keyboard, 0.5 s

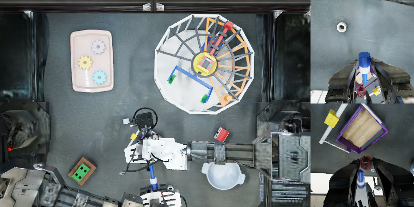R -3 797 -192, 2 96 -26, 98 3 19, 21. L 4 796 -300, -1 100 0, -99 -1 -17, 22. Camera 897, 1 100 -3, 100 -1 0

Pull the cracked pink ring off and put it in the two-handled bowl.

R> d57 r3 s15 i2 q4 j2 x10 L> x22
